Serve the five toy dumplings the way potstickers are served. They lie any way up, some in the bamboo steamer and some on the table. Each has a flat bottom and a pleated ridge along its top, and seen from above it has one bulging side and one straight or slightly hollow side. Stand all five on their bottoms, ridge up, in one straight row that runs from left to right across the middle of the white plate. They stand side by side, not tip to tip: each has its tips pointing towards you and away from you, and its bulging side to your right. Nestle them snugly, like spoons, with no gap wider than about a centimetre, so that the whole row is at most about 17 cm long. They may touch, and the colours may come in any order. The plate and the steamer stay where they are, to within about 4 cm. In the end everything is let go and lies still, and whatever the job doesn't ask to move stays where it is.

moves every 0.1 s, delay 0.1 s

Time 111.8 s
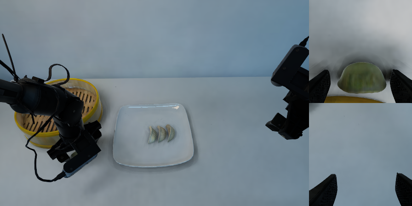C544 R571584326502584555565457563070 L447625327488599507429497430070

L499500499499500500485
L500500500500500500485
L500500500500500500485
L500500500500500500485
L500500500500500500492
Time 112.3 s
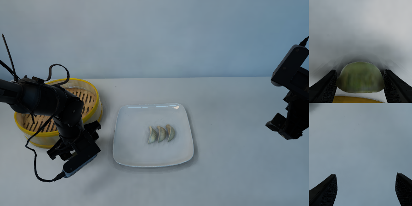C544 R571584326502584555565457563070 L447625327488599507429496430055

L500500500500500500492
L500500500500500500492
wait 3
L499495496498500501506
L497489492496499502500
L504476497497493500500
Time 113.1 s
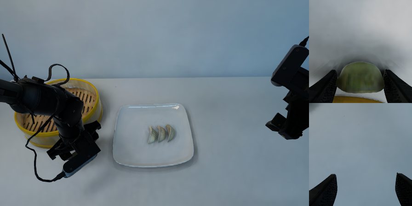C544 R572584326502584555565457563070 L447625327488599506429495430055

L512463505500488498500
L525466516502482495500
L533475520502478495500
L538485519501476495500
L538492516499475495500
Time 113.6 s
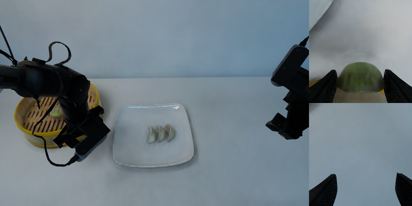C544 R572584326502584555565457563070 L454615332490599504443498418055

L540494513498476495500
L541494512498476495500
L542494510498476496500
L543494508497475496500
L542494505497477496500
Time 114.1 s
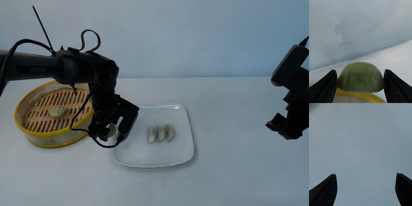C544 R572584326502584555565457563070 L470614339494600501472499404055

L538495503497480496500
L531495501498484497500
L525498501498488497500
L521499501499492498500
L518500501499495498500
